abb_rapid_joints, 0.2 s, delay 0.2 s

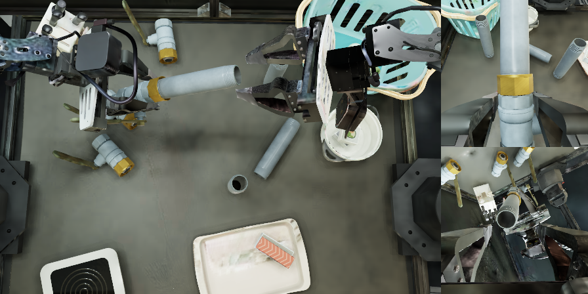R joints -36 -12 25 53 37 137, 183 -51 283, 0 86 -52, -90 23 37, 58. L joints 42 -11 36 -62 39 87, 188 98 189, -2 -80 -60, -100 0 3, 37. Camera 15 -5 734, 15 -2 -99, 1 -100 2
T_ROB_R: MoveAbsJ [-36.0,-12.4,25.3,53.2,37.3,137.1], vmax, fine, tool0;
T_ROB_R: g_MoveTo 57.9;
T_ROB_L: MoveAbsJ [42.0,-10.8,36.5,-62.1,39.4,86.9], vmax, fine, tool0;
T_ROB_L: g_MoveTo 36.5;

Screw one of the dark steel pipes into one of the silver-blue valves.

T_ROB_R: MoveAbsJ [-37.3,-12.1,25.7,54.9,38.0,82.8], vmax, fine, tool0;
T_ROB_R: g_MoveTo 59.1;
T_ROB_L: MoveAbsJ [38.1,-4.5,26.8,-40.9,40.6,68.1], vmax, fine, tool0;
T_ROB_L: g_MoveTo 0.0;
